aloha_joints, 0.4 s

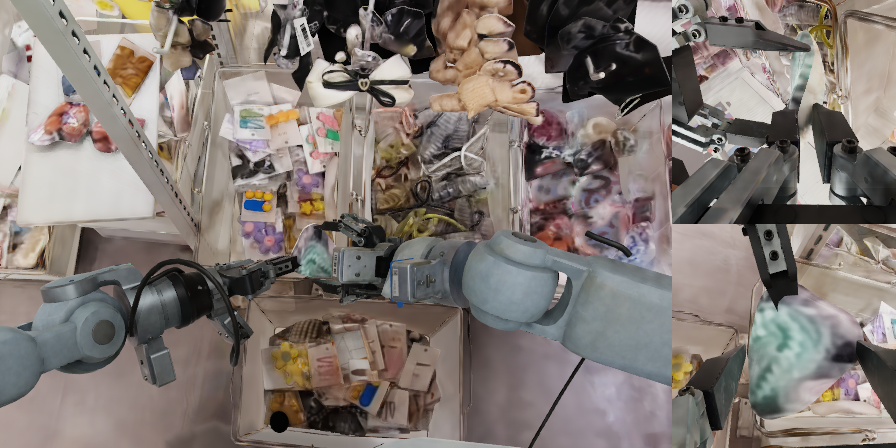R joints -9 47 -53 121 21 -33 -19, 348 115 264, 22 73 -64, 91 7 40, 72. L joints 84 3 -2 -125 69 2 -15, 338 136 270, 49 -75 -44, 23 60 -77, 10. Camera 103 64 1082, 34 3 -94, 10 -100 0
[1.470, 0.047, -0.041, -2.183, 1.196, 0.029, -0.267, 0.09, -0.159, 0.813, -0.919, 2.115, 0.364, -0.584, -0.336, 0.71]

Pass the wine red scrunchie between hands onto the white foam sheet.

[1.515, 0.235, 0.207, -2.209, 0.978, 0.357, -0.525, 0.00, -0.205, 0.648, -0.856, 2.181, 0.435, -0.549, -0.276, 0.72]
